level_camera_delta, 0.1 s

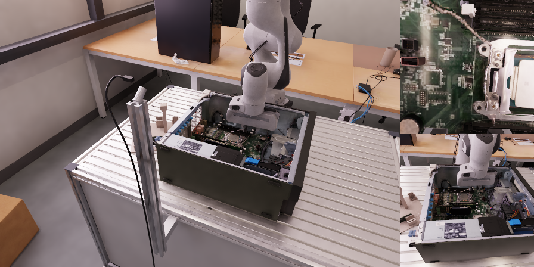R 206 636 899, 5 99 11, -93 1 38, 28. Camera 702, 0 59 81, 100 0 0

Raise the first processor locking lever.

R484478512500502501502
